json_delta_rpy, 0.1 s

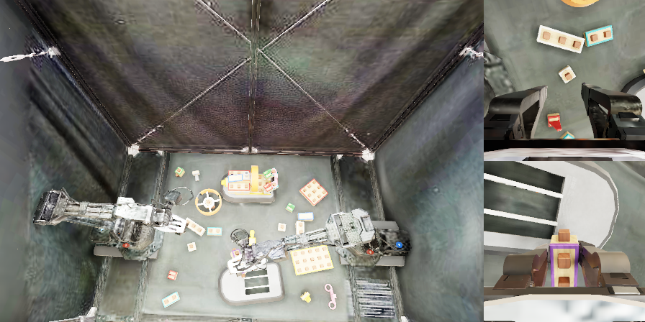R -134 25 77, -21 25 -95, -33 89 31, 31. L 1 275 170, 3 -21 -98, -24 -95 20, 41. Camera -219 19 1228, 44 2 -90, 3 -100 0

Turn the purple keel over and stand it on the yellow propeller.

{"right": {"position": {"x": 11.5, "y": -6.8, "z": 1.8}, "rotation": {"roll": -2.7, "pitch": -1.0, "yaw": -2.7}, "grip": 0.00}, "left": {"position": {"x": -1.3, "y": 13.6, "z": 5.9}, "rotation": {"roll": 2.5, "pitch": 0.6, "yaw": 2.7}}}
